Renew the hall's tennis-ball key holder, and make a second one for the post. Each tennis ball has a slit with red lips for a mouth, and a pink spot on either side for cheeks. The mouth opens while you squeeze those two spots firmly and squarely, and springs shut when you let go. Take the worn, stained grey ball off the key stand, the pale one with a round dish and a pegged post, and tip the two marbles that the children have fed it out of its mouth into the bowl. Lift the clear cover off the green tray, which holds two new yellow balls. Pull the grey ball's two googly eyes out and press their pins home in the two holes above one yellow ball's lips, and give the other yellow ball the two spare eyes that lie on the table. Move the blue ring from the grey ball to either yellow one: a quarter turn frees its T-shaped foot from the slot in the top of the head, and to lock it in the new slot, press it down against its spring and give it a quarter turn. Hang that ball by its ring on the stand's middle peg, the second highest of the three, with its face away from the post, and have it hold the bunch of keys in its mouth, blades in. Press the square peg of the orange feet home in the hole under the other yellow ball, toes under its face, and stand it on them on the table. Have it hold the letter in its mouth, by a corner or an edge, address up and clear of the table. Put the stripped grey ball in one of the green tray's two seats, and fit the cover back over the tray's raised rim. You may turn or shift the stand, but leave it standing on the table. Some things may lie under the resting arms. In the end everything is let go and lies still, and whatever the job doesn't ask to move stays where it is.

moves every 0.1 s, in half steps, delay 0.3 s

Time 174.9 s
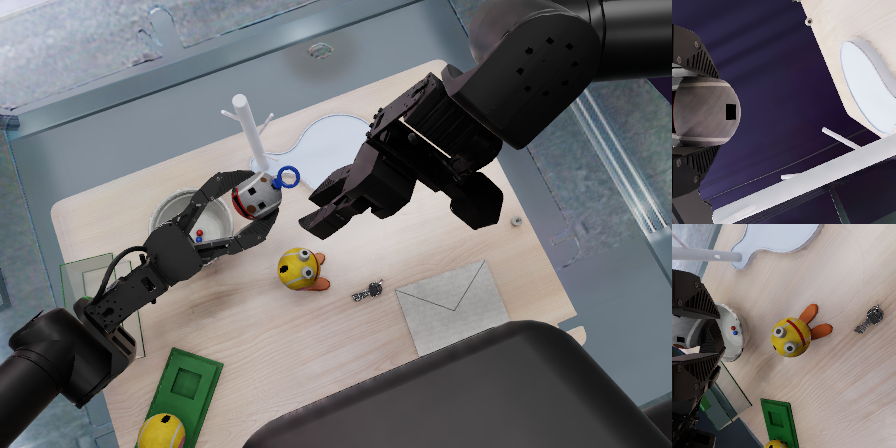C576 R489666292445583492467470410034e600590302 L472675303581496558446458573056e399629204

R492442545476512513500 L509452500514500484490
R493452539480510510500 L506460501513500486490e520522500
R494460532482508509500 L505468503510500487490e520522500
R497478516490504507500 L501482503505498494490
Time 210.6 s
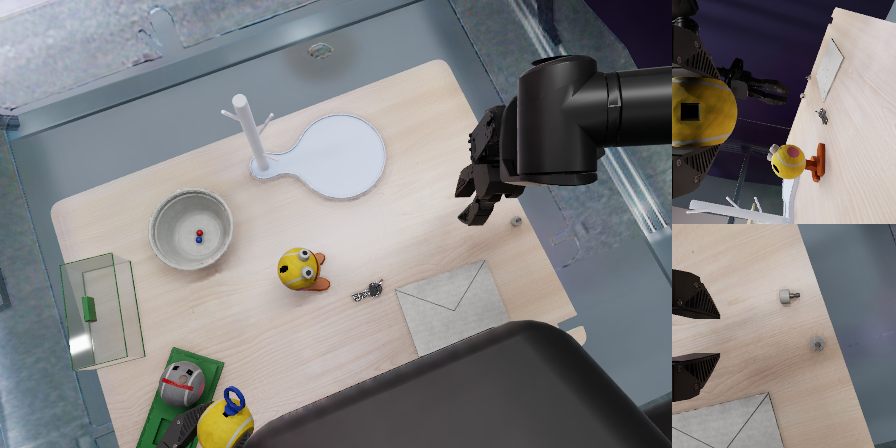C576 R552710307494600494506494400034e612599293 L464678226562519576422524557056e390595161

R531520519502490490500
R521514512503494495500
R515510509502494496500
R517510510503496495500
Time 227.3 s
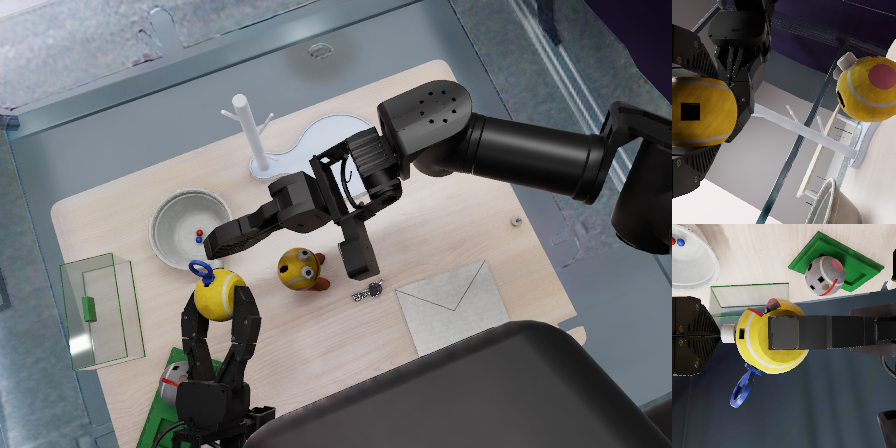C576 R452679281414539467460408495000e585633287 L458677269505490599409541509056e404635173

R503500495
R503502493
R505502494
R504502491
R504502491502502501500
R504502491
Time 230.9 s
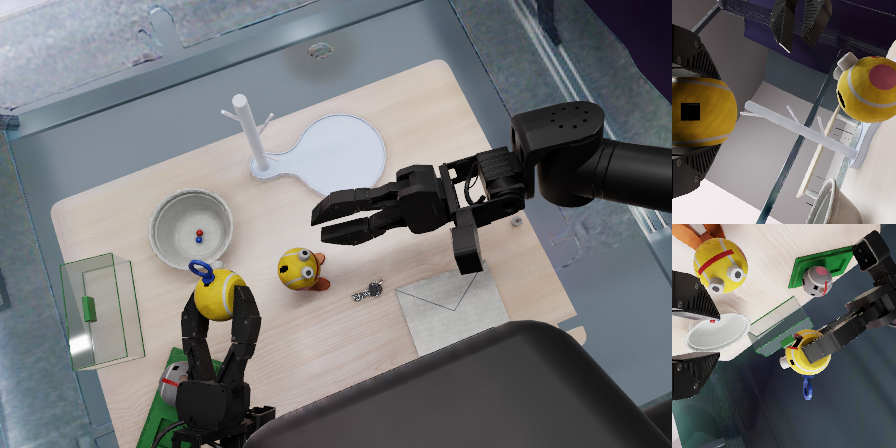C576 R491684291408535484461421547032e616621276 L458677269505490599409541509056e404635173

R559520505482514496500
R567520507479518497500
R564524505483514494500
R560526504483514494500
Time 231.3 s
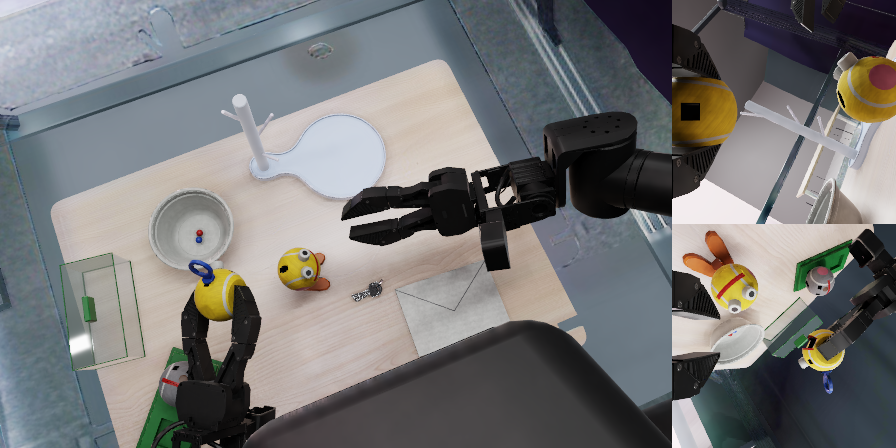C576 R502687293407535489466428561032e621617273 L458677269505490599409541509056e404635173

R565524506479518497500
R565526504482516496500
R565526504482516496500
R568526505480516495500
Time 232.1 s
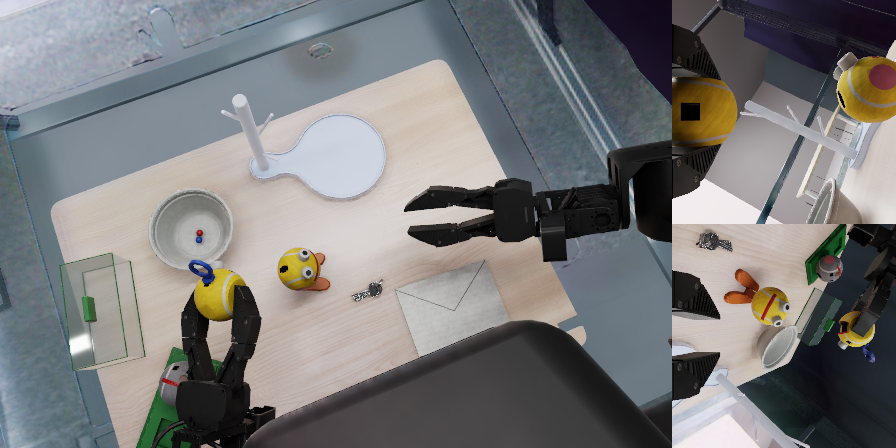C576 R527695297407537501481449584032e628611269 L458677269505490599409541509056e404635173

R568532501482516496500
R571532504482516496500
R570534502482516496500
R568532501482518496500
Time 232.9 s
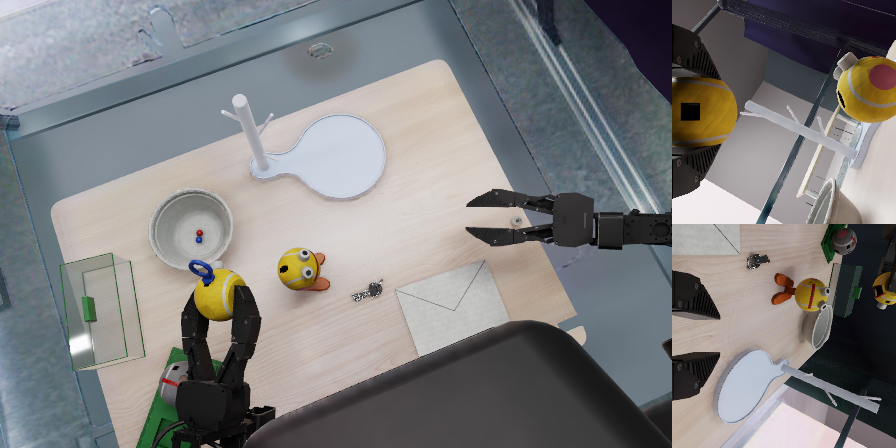C576 R553705301410542514502472596032e629612264 L458677269505490599409541509056e404635173

R569532503483518499500
R564532499484516497500
R558528498486514496500
R547522498488512497500
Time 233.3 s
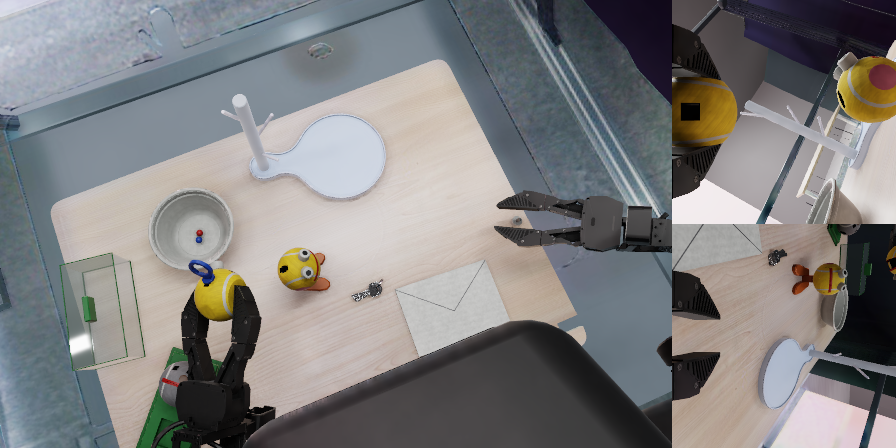C576 R567711302413545520514484598032e629615260 L458677269505490599409541509056e404635173

R537518497490510498500
R522512495494506499500
R520512496496504500500
R519510498496504500500
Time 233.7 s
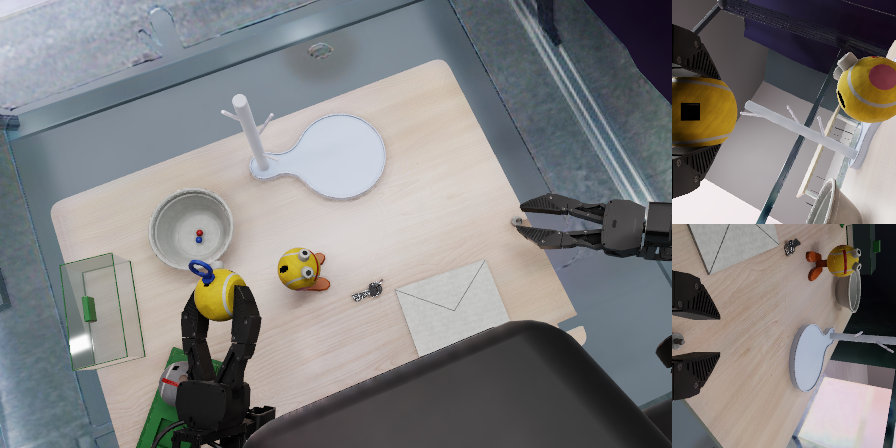C576 R577716303416549524524493597032e629618257 L458677269505490599409541509056e404635173

R518508499496504500500
R516508499496504498500
R516508499496504498500
R515508500496504498500
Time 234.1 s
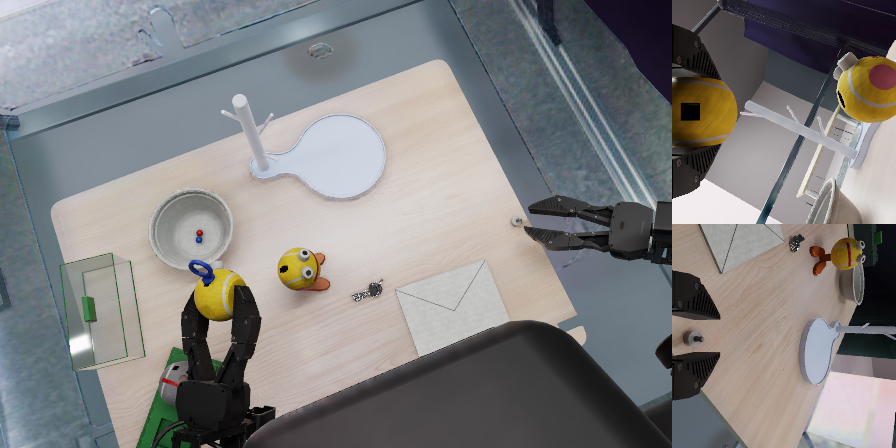C576 R581718303417549525527496596032e629620256 L458677269505490599409541509056e404635173

R516508499496504500500
R510506498
R505504498
hold
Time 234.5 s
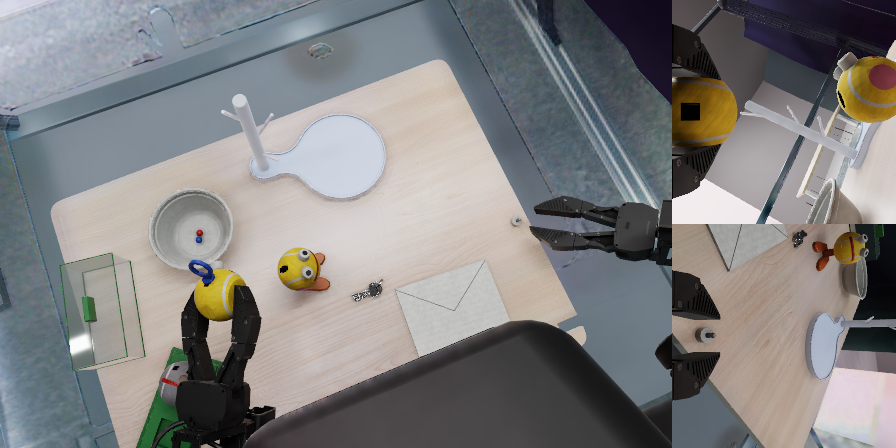C576 R584719303418550526530498596032e628620255 L458677269505490599409541509056e404635173

hold
hold
hold
R487506505
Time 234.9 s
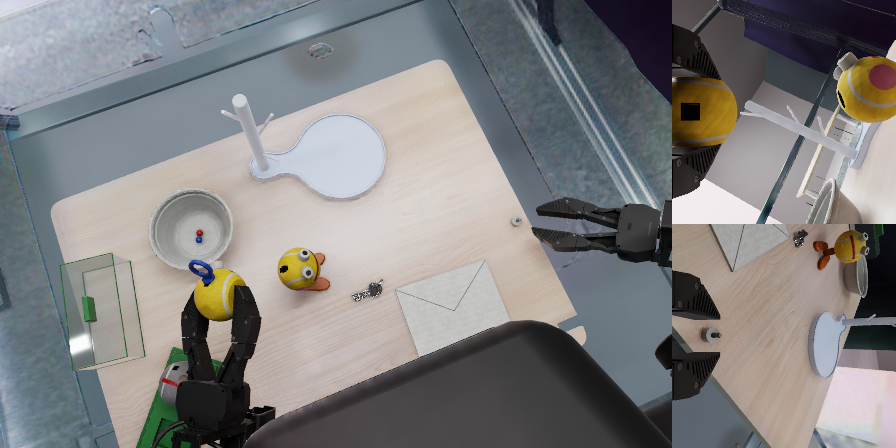C576 R585720303418551526530499595032e628621254 L458677269505490599409541509056e404635173

R477512507
R473514510
R478512510
R488506508
R491504505
R488506503
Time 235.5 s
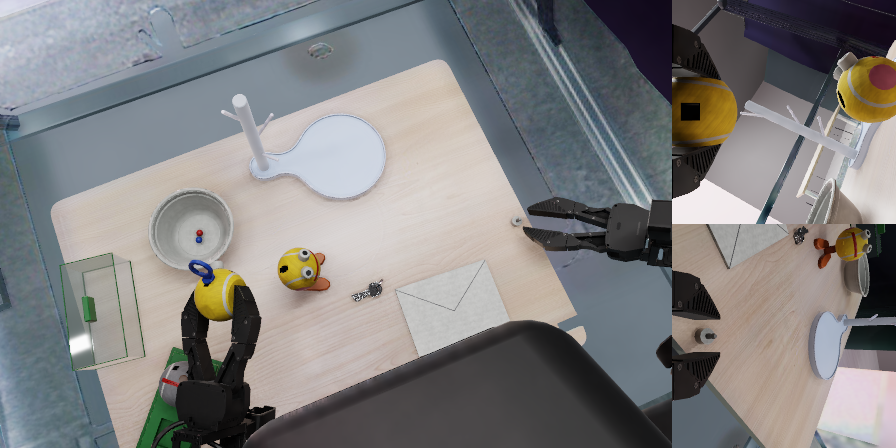C576 R582722304418551526530500595032e627623255 L458677269505490599409541509056e404635173

R485508504
R485508504
R487508505
R491506505
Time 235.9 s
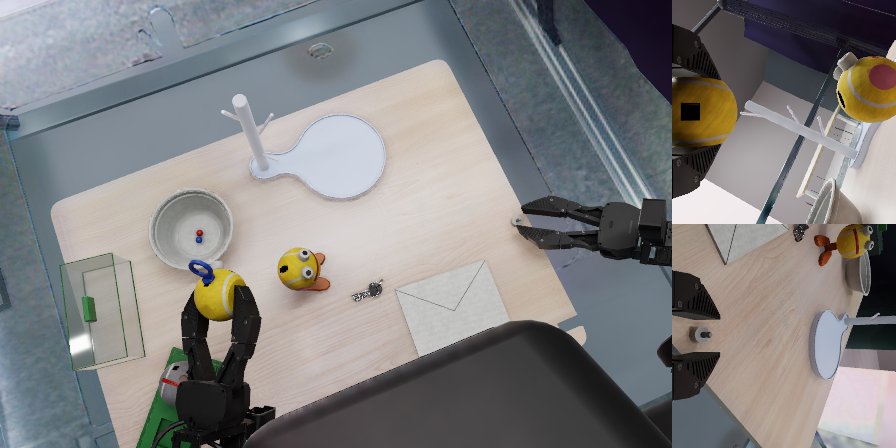C576 R579723305418551527530499595032e626624255 L458677269505490599409541509056e404635173

R495504502499500497468
R500502500499500497468
R500498500500500500477
R500500500500500500484
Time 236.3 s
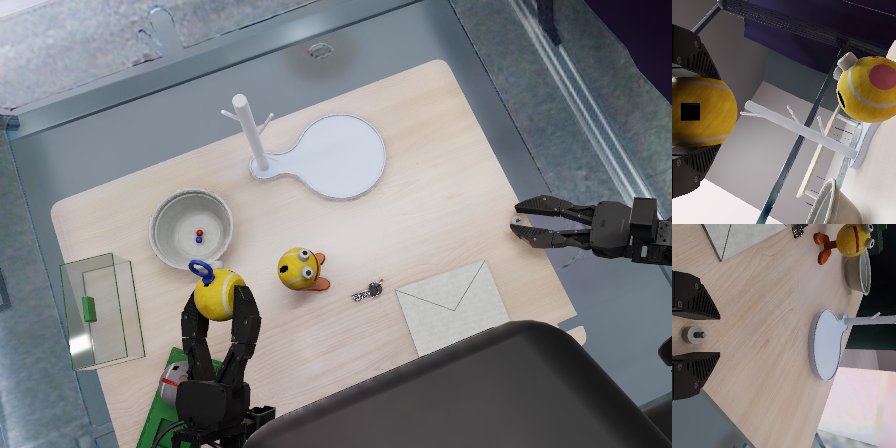C576 R577724305418551527531499595028e625624255 L458677269505490599409541509056e404635173

R500500500500500500484
R500500500500500500484
hold
hold
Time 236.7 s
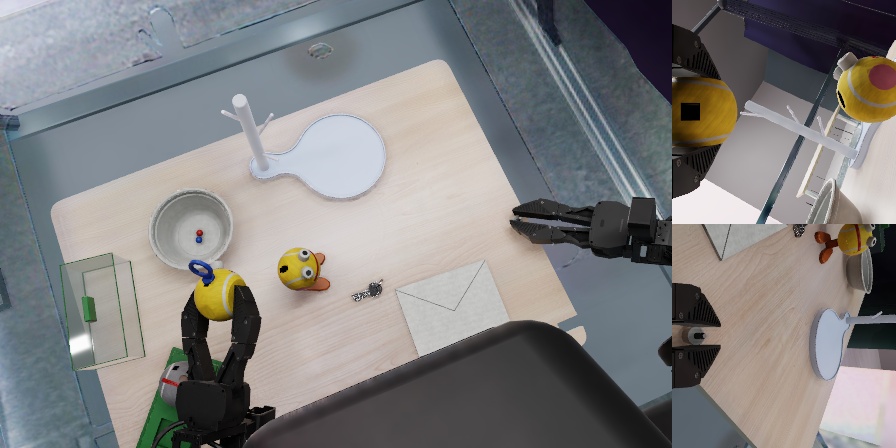C576 R577724305418551527531499595018e626623256 L458677269505490599409541509056e404635173

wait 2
R500480500
R500460500
R496468498501494494490
R486484496500488487490
R475490502502484481490
R467490509505480476490
R460492510506476474490
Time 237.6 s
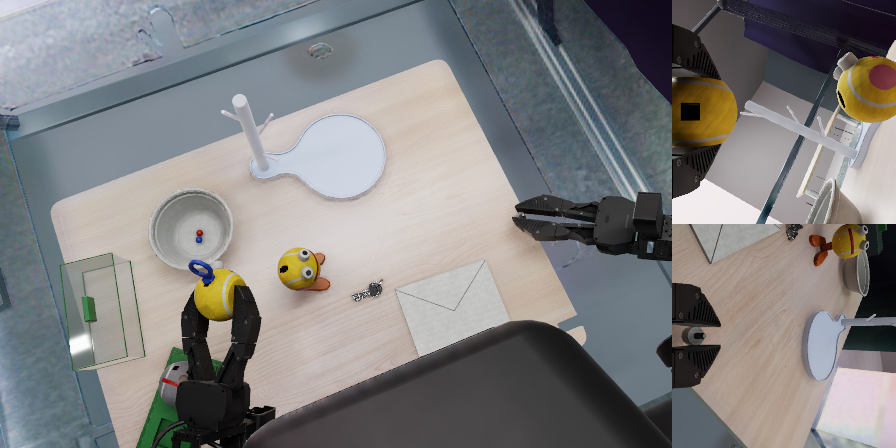C576 R576719305419554525528498596018e630615259 L458677269505490599409541509056e404635173

R458488514506476474490
R457488516507476475490
R456488515507476475490
R454490514508476473490
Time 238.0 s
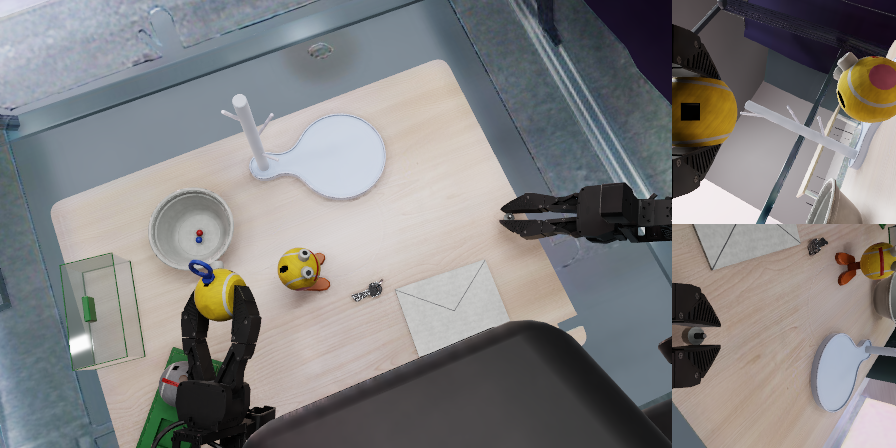C576 R571720305428568514513493599018e632603266 L458677269505490599409541509056e404635173

R453488516508476473490
R453488516506478472490
R453490516506480472490
R448488518508480473490
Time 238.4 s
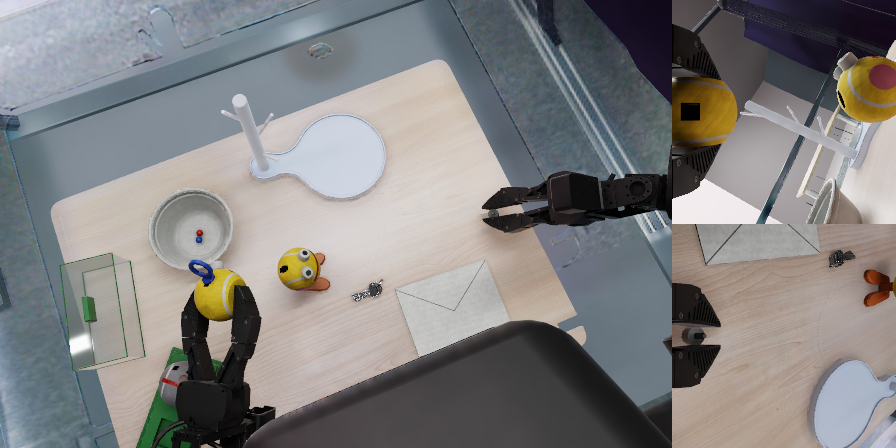C576 R563720306442581506494489599018e632595270 L458677269505490599409541509056e404635173

R446492517508480473490
R443492518511480472490
R444492516511482472490
R442492515510484474490
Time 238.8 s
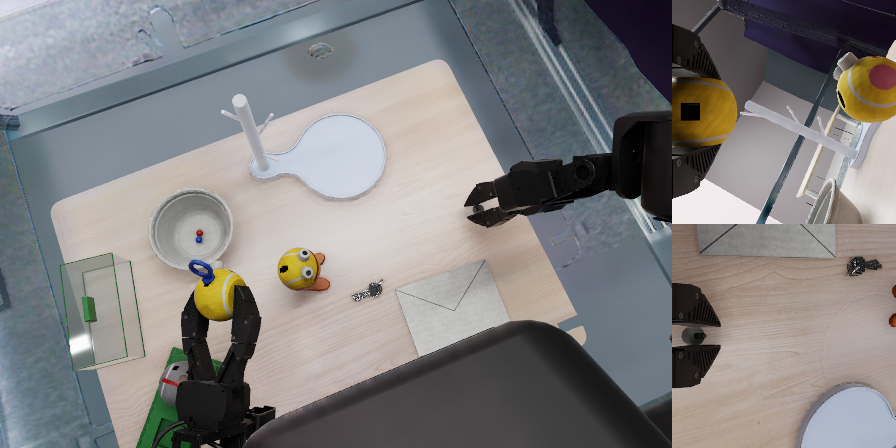C576 R557720308461592501476489596018e631597272 L458677269505490599409541509056e404635173

R445496514509484471490
R444500511509484471490
R441500512509486471490
R446502512509486471490
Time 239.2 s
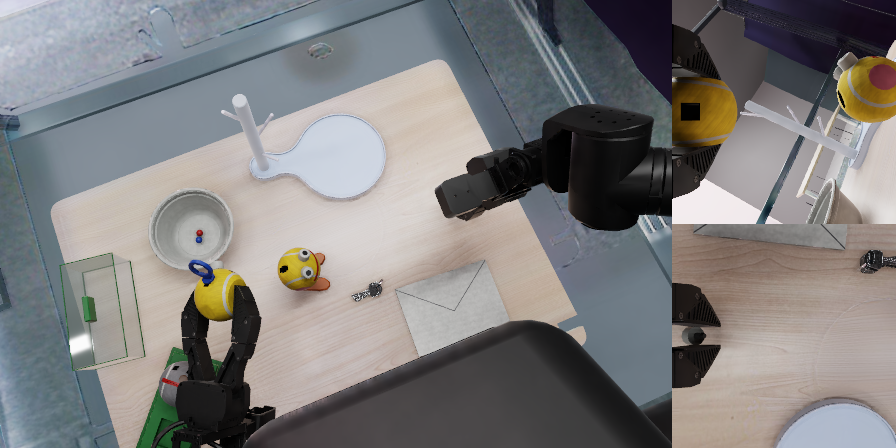C576 R549720311484599504461490592018e624609275 L458677269505490599409541509056e404635173

R448502513510484469490
R457502513511486472490
R460502515509488476490e418528530
R478500510504494486490e454516514
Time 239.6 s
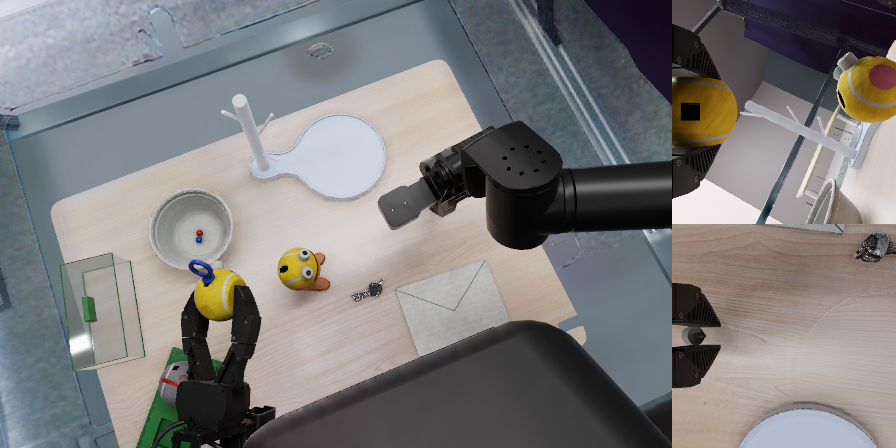C576 R540721313506599509450495587018e608623282 L458677269505490599409541509056e404635173

R483508508503496493490
R492514507504498491490
R489514504503496493490
R494512504
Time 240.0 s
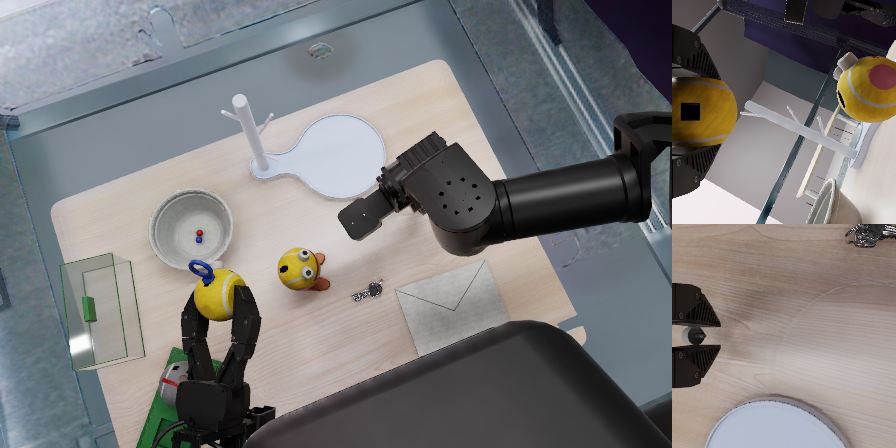C576 R533721314519597514444499583018e594628287 L458677269505490599409541509056e404635173

R498512504
R499514502
R499516497
R498512499
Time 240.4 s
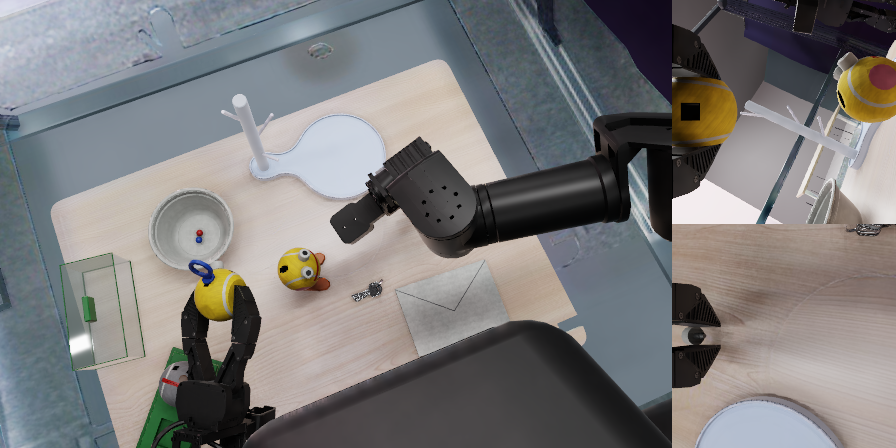C576 R532724315523596516443500582018e590630288 L458677269505490599409541509056e404635173

R498506499
hold
hold
hold
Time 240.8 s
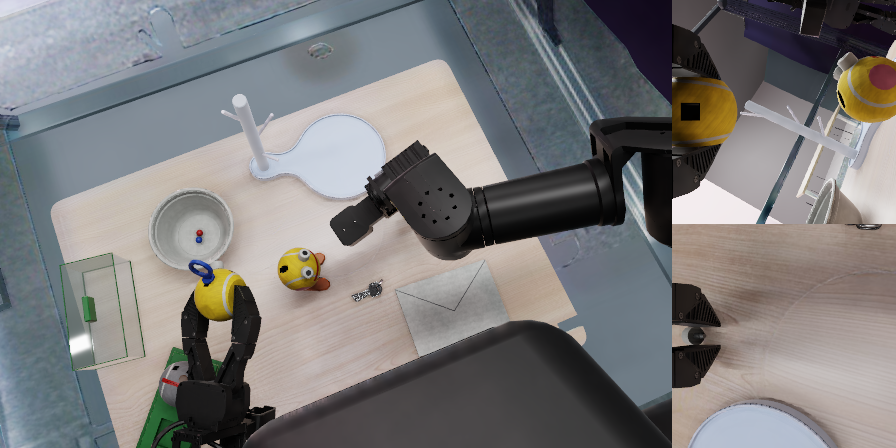C576 R532727315523596516443500582018e590631287 L458677269505490599409541509056e404635173

hold
hold
R499500502500500500514
R499500502500500500514
R500500500500500500512
R500500500500500500505
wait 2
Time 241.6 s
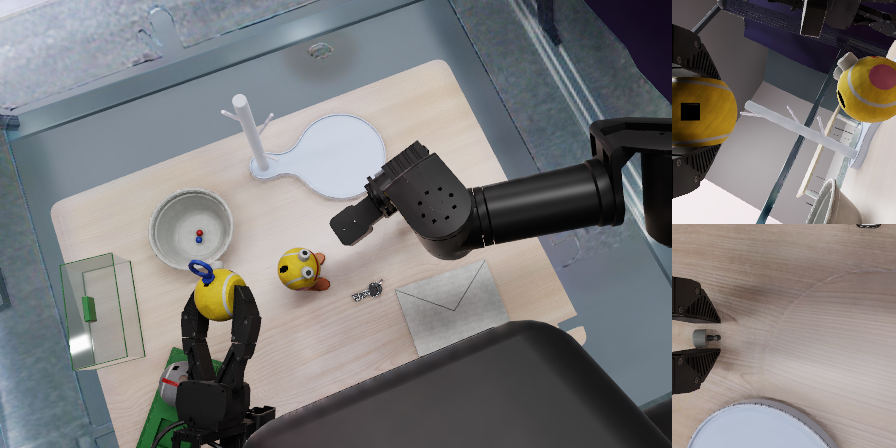C576 R532727315523596516443500582027e590631287 L458677269505490599409541509056e404635173

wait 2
R502482501499500502500
R504464502496500503500
R509458509491502514500
R511462514487502523500
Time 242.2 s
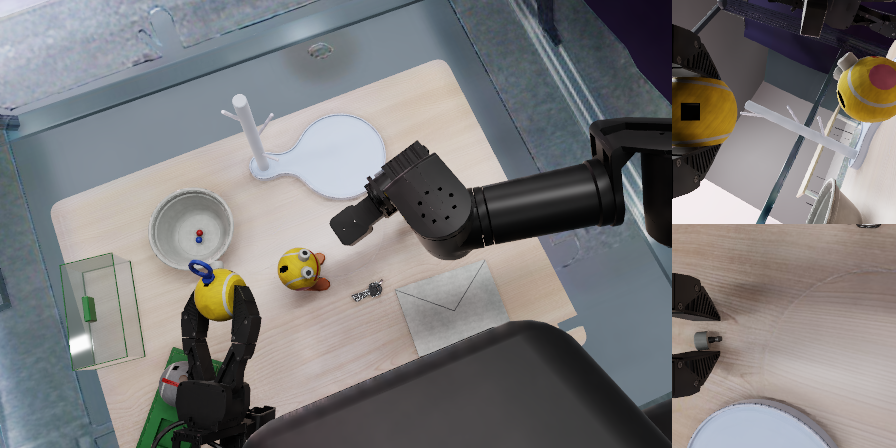C576 R532726315523596516442500582030e591630287 L458677269505490599409541509056e404635173

R519474516486502520500
R516486512487502518500
R515492511490502517500
R515494511492502512500
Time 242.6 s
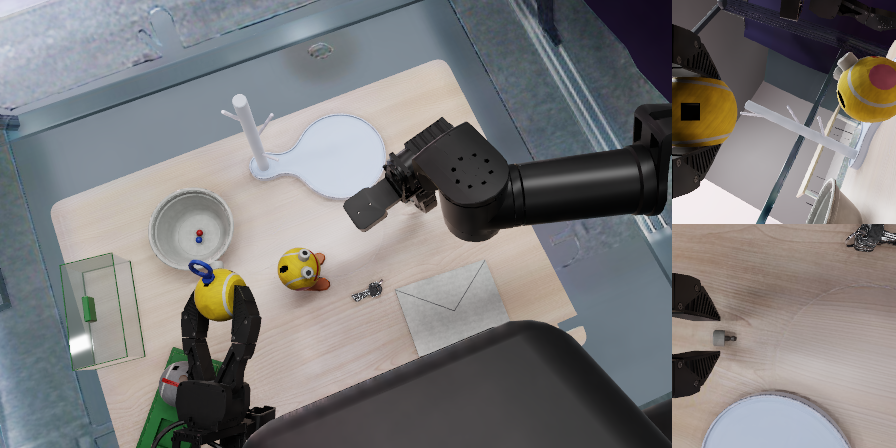C576 R533720316512599508443500582030e599626287 L458677269505490599409541509056e404635173

R514498509492500512500
R513502510491500515500
R517502510494502508500
R512500508
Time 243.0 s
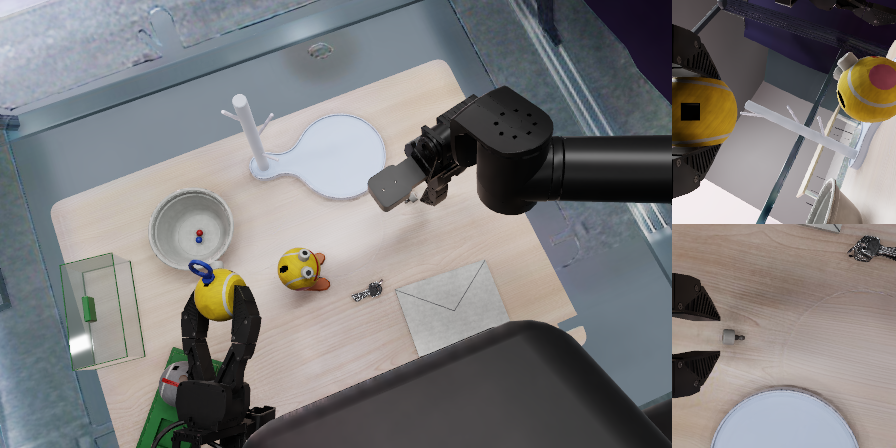C576 R535718317501600500443500582030e607621285 L458677269505490599409541509056e404635173

hold
hold
hold
R499506497500502500500
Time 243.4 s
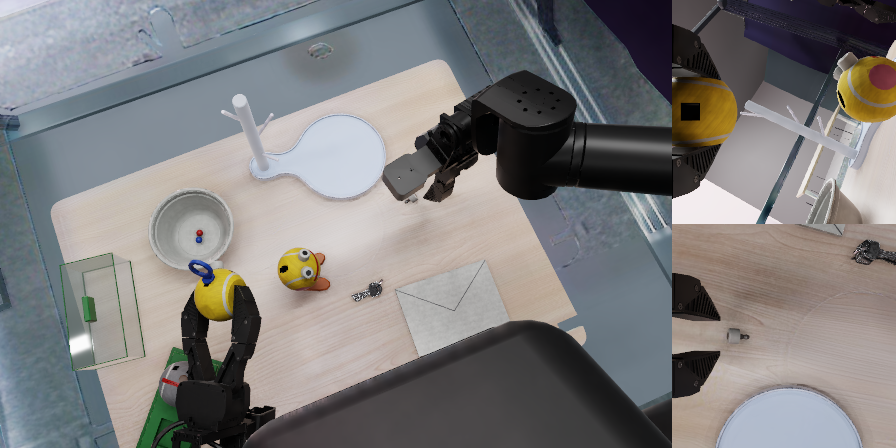C576 R536719318496600497443500582030e610619284 L458677269505490599409541509056e404635173

R497510496500504500500
R495512496
R495512497500504500500
R495514497500506500500
R497514496
R498514495
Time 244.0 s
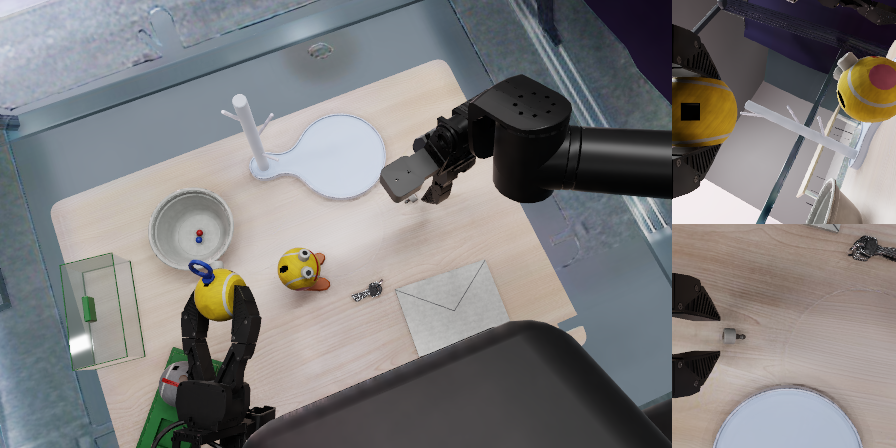C576 R536720318495600497445500583030e610620283 L458677269505490599409541509056e404635173

R499514497501504498500
R499514497
R499514497
R501516498
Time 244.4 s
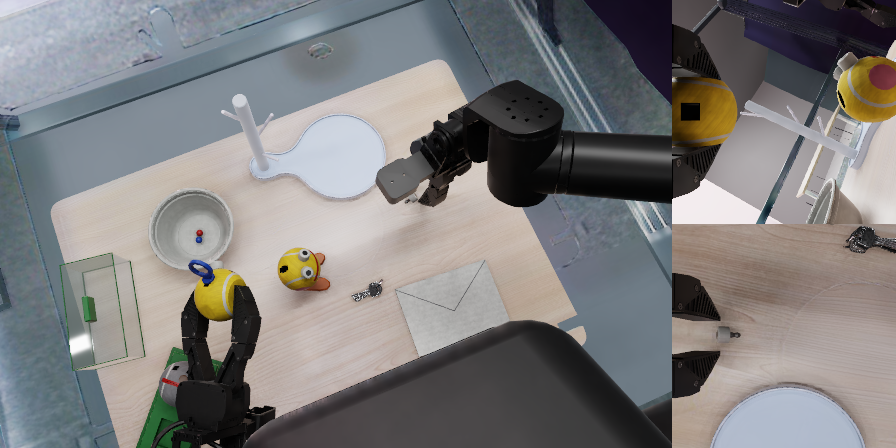C576 R535722317495600497447500585030e608622283 L458677269505490599409541509056e404635173

R499516497
R499516497
R501516498
R501512498
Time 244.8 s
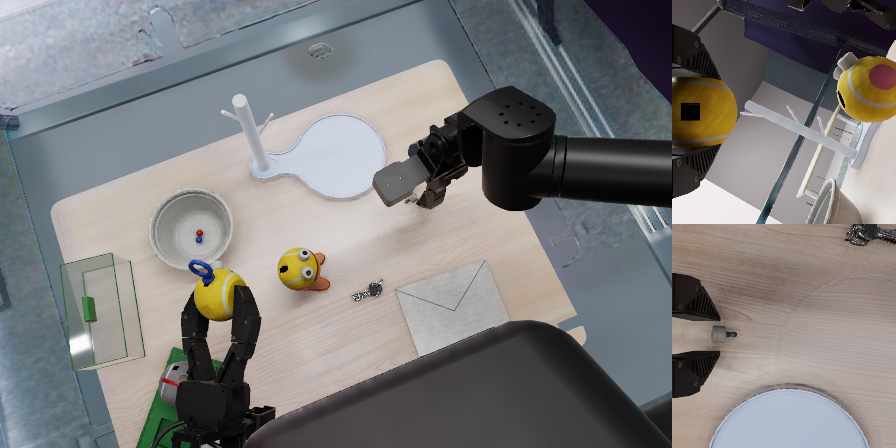C576 R534725317496600498448500585030e607623283 L458677269505490599409541509056e404635173

R501506498
R501504498
R501506498
R501506498
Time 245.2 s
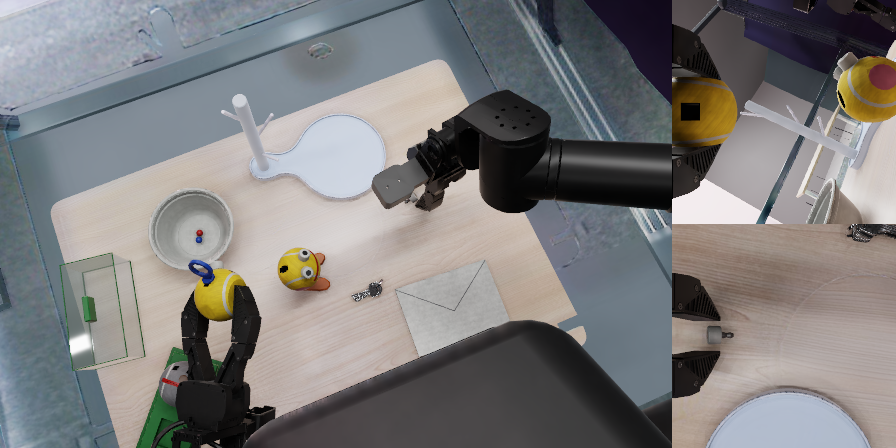C576 R534727317496600498448500585030e606624283 L458677269505490599409541509056e404635173

R500506500
R500506500
R501506498
R500500500
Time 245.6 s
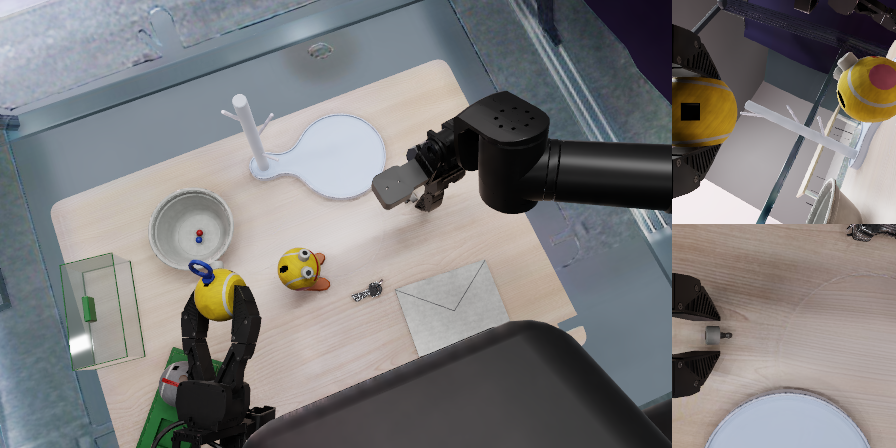C576 R534728317496600498448500585030e606625283 L458677269505490599409541509056e404635173

hold
R500498500
hold
R500500500500500500470
R502500501500500500470
R502500501500500500479
R504498502500500500484
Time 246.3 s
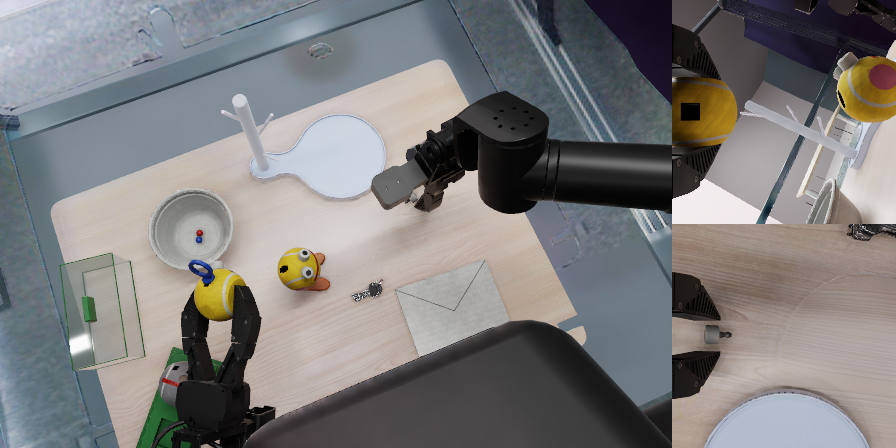C576 R534728317496600497448500585026e606625283 L458677269505490599409541509056e404635173

R502498501500500500484
R502498501500500500484
hold
hold
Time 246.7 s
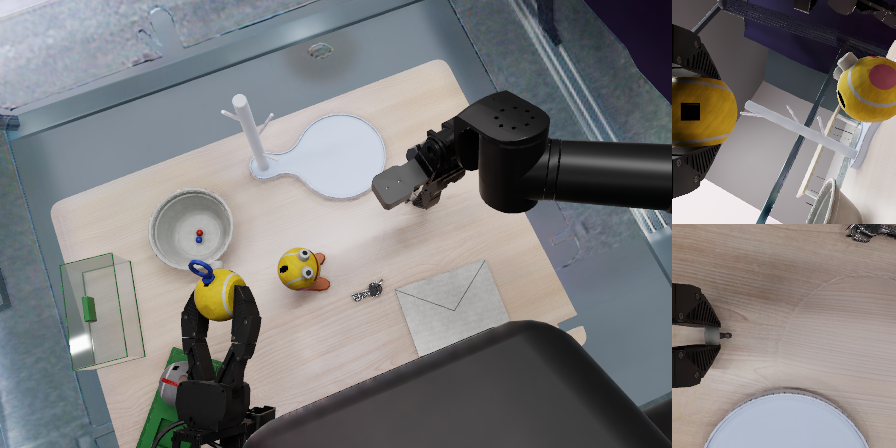C576 R534728317495600497448500585017e606624283 L458677269505490599409541509056e404635173

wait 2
R500478500
R500458500
R488452501503498504490 L499500502497500496490
R477458498506496505490 L501502503495500496490
R459462490508492511490 L506502505490502493490
R444464483510488516490 L508504506486504491490
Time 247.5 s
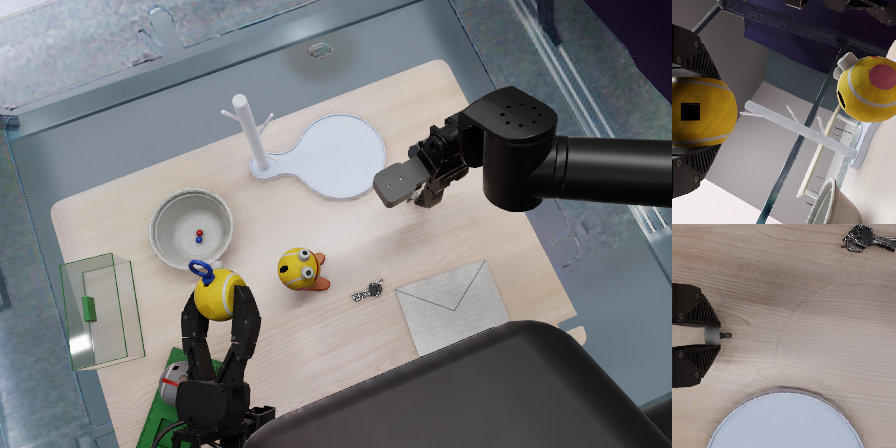C576 R534723316495600497447500585017e608623283 L458677269505490599409541509056e404634173

R456474486508490512490 L509498504490504493490
R456476482508490512490 L509500504490504493490
R447470482510488516490 L508504506486504491490
R440466477509486518490 L507502508486504491490
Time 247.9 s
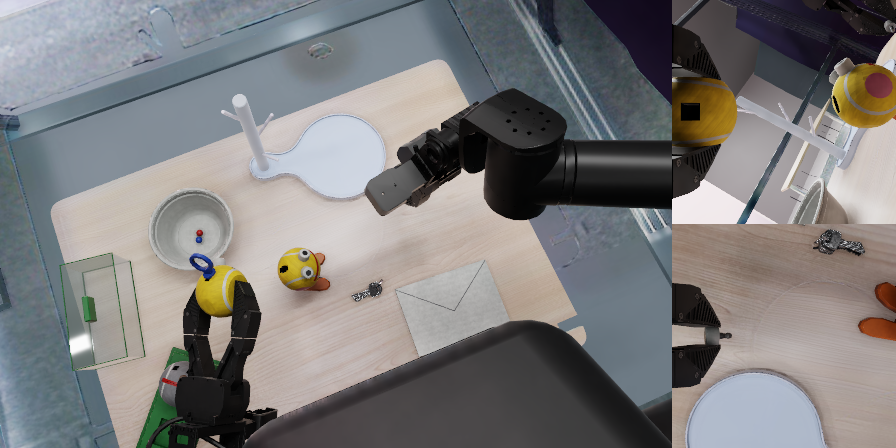C576 R525715314487599502443491582017e609621283 L458678271506497600412546506056e402632173

R441466479510486516490 L510500507486504491490
R439466478510486516490 L510500507486504491490
R439468474508486517490 L510500507486504491490
R439468474509486518490 L507500508486504491490
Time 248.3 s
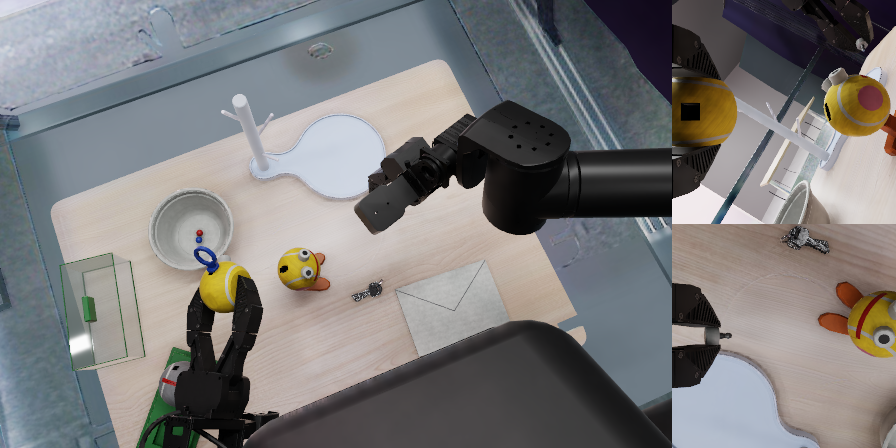C576 R515709311476597507438479575017e610622282 L459679272508507599414552504056e399629174

R438466476510486516490e493516492 L509500509487504490490
R438466471508486515490 L509500509487504490490
R437466473508486517490 L510500507486504491490
R438464478509486518490 L508500506486504491490
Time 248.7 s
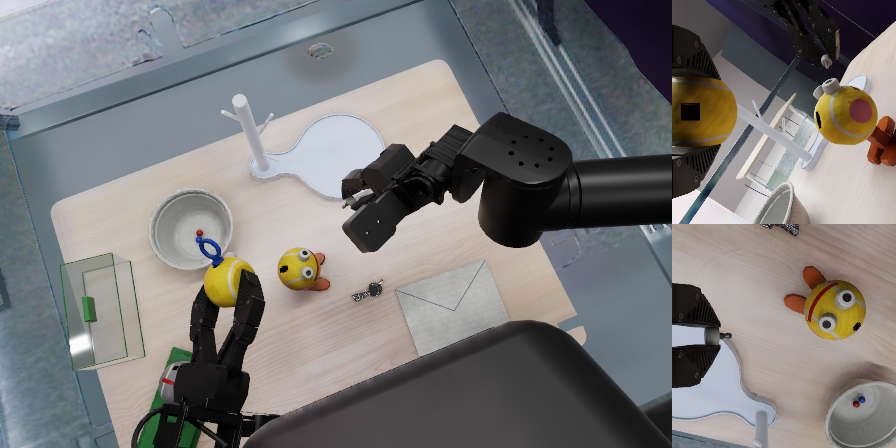C576 R502702307464592512434466567017e609623282 L461680274511516598418557500056e397625174

R440464477509486518490 L509500509486504491490
R440462477509486518490 L507500508486504491490
R442464477510488516490 L507496508489504490490
R449470481509490513490 L505496509490502493490
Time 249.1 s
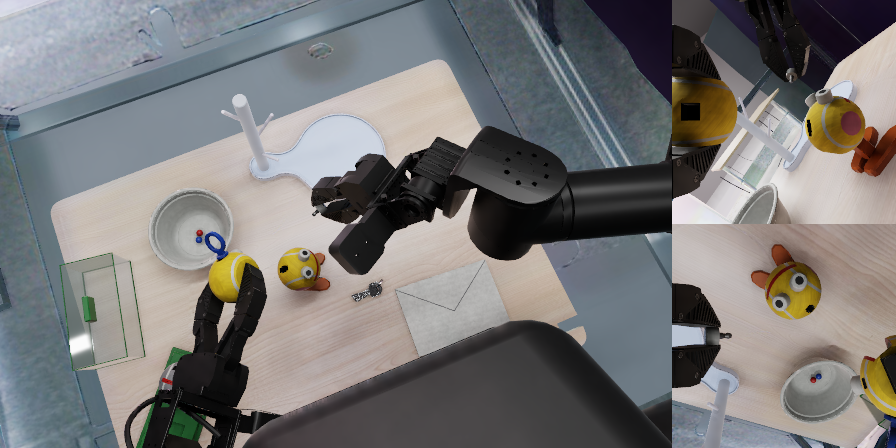C576 R490695302452587514433454558017e607626281 L462681275515526595422562495056e394622175

R458476481506490511490 L505496509494502495490
R466480484505492509490 L503496508495502496490
R470484488506494507490 L502498505495502497490
R480490491502496505490 L502496505
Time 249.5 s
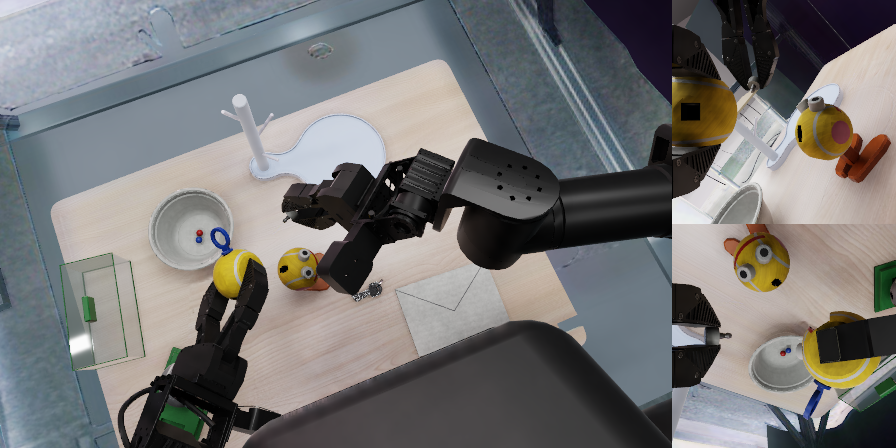C576 R480688298442580515434443549017e604627282 L464682276519534592426566491056e393618175

R486494487 L500496504
R490496489
R490496484
R492496485 L500498500498500499490
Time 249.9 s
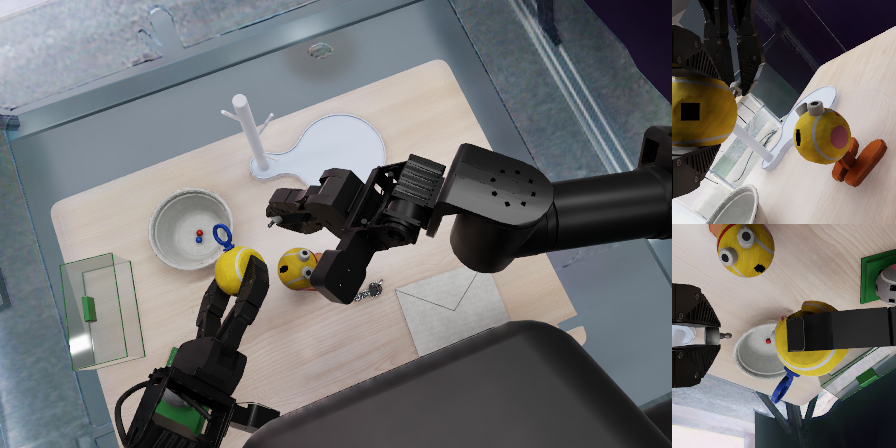C576 R475685296438577514435439545017e602629282 L464682277520536591426567490056e392617176

R490496484
R489498486e491514491
R492498489e495512491
R496500494
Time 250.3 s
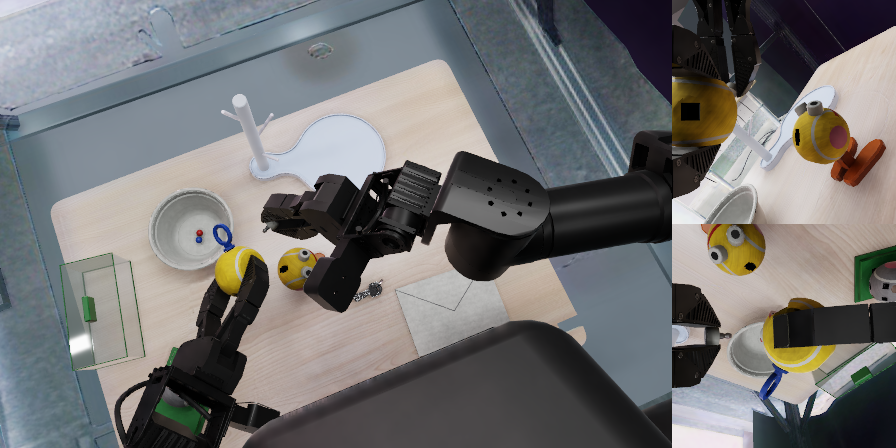C576 R473684293438577514435439545017e601630282 L464682277520537591427567489056e392617176

hold
hold
hold
hold
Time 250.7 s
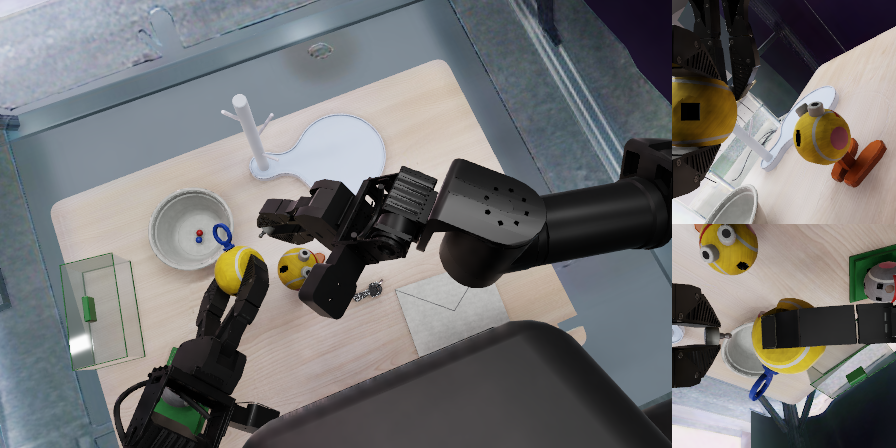C576 R472684292438577514435439545017e600632281 L464681277520537591427567489056e392617176

hold
R499498493501500503490
R497496488
R500498487
R498498486499498502490
R496498485
R495500487
R495500487
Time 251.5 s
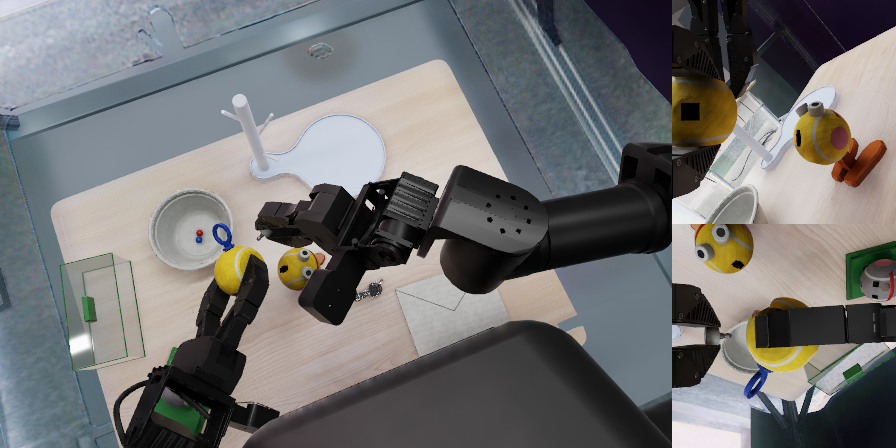C576 R472683290437576515436438545017e600632280 L464681277520537591427567489056e392617176

R494500484
R496500485
R496502485
R493500486
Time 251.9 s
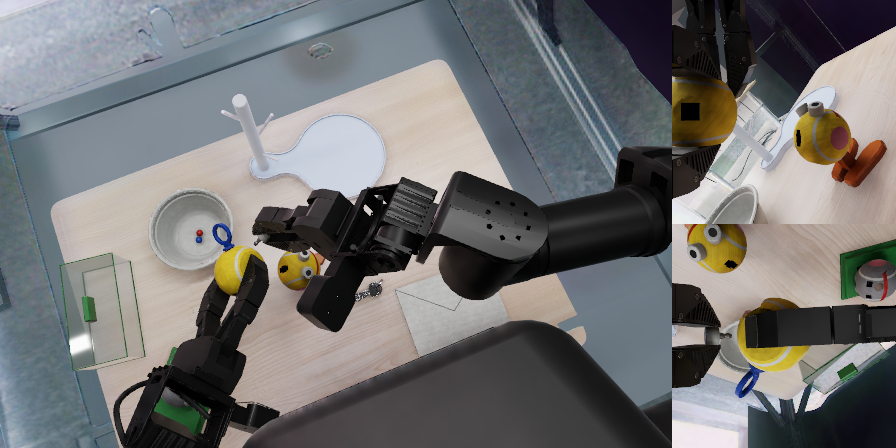C576 R471683288436576514436437545017e599633280 L464681277520537591427567489056e392617176

R493500486
R494500484
R491498481
R490498478
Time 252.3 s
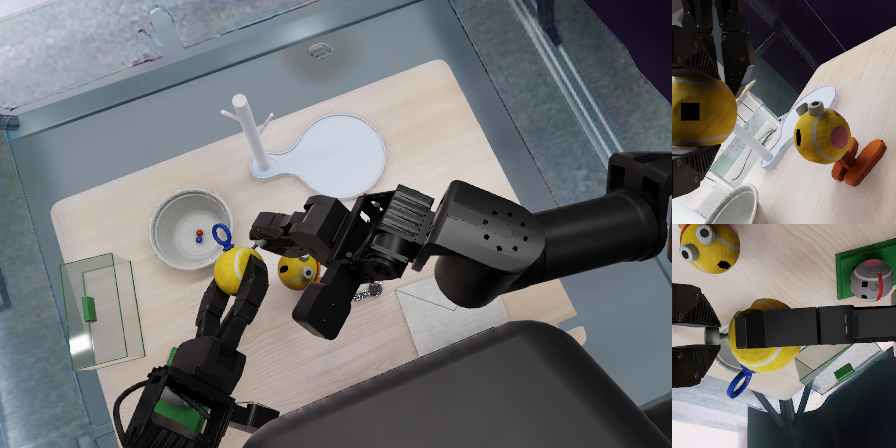C576 R470683287436576515436438545017e598634279 L464682277520537591427567489056e392617176

R500500500500500500490
R500500500 L504498502
L504498502
L504498502
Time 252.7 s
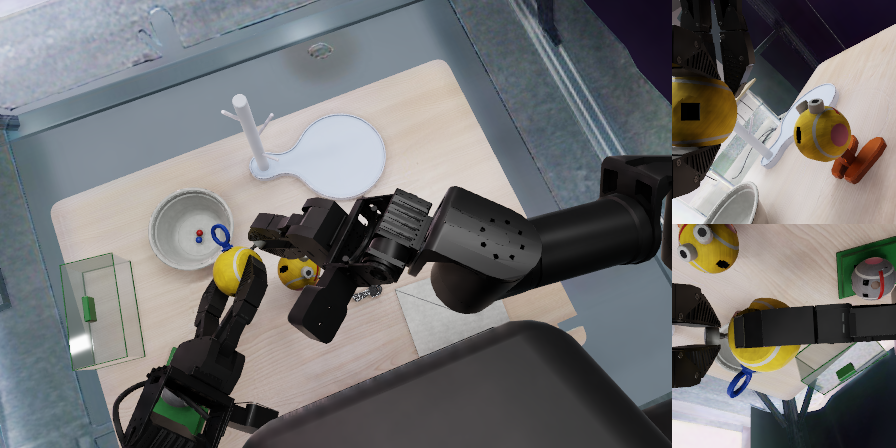C576 R469683286437576516436438545017e596635279 L464682277520537591427567489056e392617175

L504498502
R500498496 L504498502
R500498496 L504498502
R499498493 L504498502
R498498490
R495498487
R492496483
